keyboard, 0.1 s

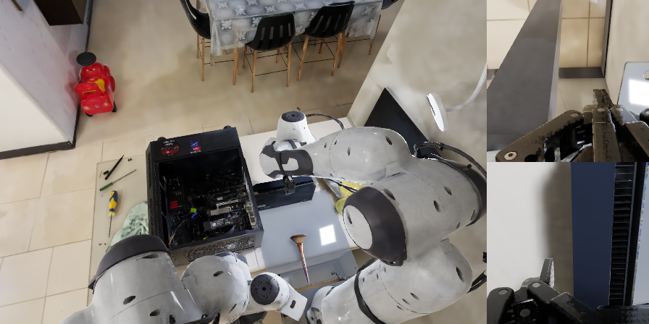R 158 935 483, 4 99 -16, 20 -16 -97, 88. L 144 1039 103, 27 96 6, -22 1 98, 0. Camera 1041, 0 85 53, 100 0 0

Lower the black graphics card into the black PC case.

R> f3 x1 L> x1
